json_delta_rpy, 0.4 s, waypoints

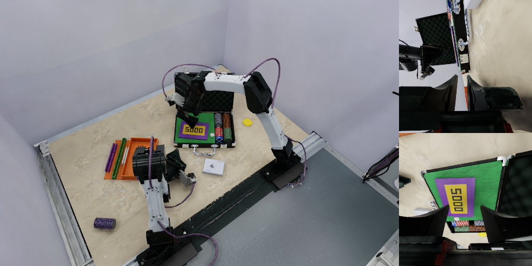R 406 -99 86, 16 26 -95, 72 -69 -7, 85. L 307 59 44, 37 -90 -24, -9 22 -97, 22. Camera -248 336 980, 50 -36 -78, -58 -82 1

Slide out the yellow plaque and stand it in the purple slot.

{"right": {"position": {"x": 1.2, "y": 5.7, "z": -8.0}, "rotation": {"roll": 0.4, "pitch": 1.2, "yaw": 0.6}, "grip": 1.00}}
